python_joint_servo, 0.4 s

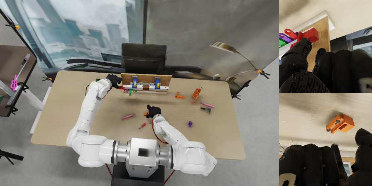R joints -87 -58 42 -108 -63 34 15, 394 -41 55, 11 49 -86, -98 22 0, 45, tips -33 -123 207, -25 -175 202, -21 -125 110, -6 -125 109, 8 -117 98. L joints 70 -56 -78 -104 50 -7 -51, 521 194 229, 0 -47 -88, 100 7 -4, 22, tips -13 128 204, -3 156 196, -19 123 108, -9 124 93, 8 116 92. Camera -135 20 1262, 50 2 -86, 7 -100 2
right.servo_j([-1.522, -1.012, 0.729, -1.881, -1.101, 0.599, 0.261])
right.gripper.move(0.045)
right.move_thumb(-0.033, -0.123, 0.207)
right.move_index(-0.025, -0.175, 0.202)
right.move_middle(-0.021, -0.125, 0.110)
right.move_ring(-0.006, -0.125, 0.109)
right.move_little(0.008, -0.117, 0.098)
left.servo_j([1.220, -0.972, -1.362, -1.822, 0.867, -0.123, -0.896])
left.gripper.move(0.022)
left.move_thumb(-0.013, 0.128, 0.204)
left.move_index(-0.003, 0.156, 0.196)
left.move_middle(-0.019, 0.123, 0.108)
left.move_ring(-0.009, 0.124, 0.093)
left.move_little(0.008, 0.116, 0.092)

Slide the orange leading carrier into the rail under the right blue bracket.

right.servo_j([-1.509, -1.081, 0.705, -1.776, -1.110, 0.585, 0.209])
right.gripper.move(0.043)
left.gripper.move(0.025)
left.move_thumb(-0.012, 0.129, 0.204)
left.move_index(-0.002, 0.156, 0.196)
